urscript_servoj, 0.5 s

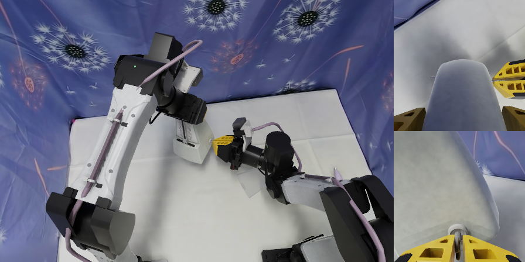R joints 14 93 24 52 -43 13, 326 -33 117, 52 83 -21, 72 -55 -42, 5. L joints -20 107 113 -77 15 6, 374 48 233, 22 -34 -91, -51 -84 20, 59. Camera 39 46 796, 44 -3 -90, -8 -100 -1
servoj([0.2418, 1.6196, 0.4141, 0.9012, -0.7487, 0.2285]) # right
rq_move(243) # right
servoj([-0.3565, 1.8684, 1.9725, -1.3369, 0.2544, 0.1088]) # left
rq_move(96) # left

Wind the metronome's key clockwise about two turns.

servoj([0.2318, 1.6299, 0.4228, 0.8919, -0.7723, 1.5248]) # right
rq_move(255) # right
servoj([-0.3565, 1.8684, 1.9725, -1.3380, 0.2544, 0.1122]) # left
rq_move(209) # left
